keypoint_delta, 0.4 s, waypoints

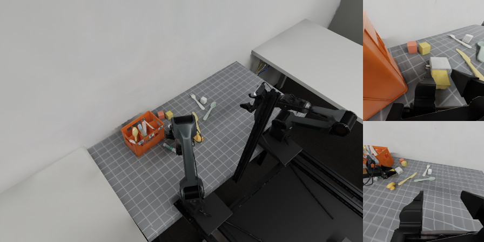R 348 993 905, -65 56 51, 61 -1 79, 86. L -19 1163 839, -10 48 87, 99 1 11, 48. Camera 1197, 0 79 61, 100 0 0

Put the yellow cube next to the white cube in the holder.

R397481529527531440466529448 L499498495451502494547503504
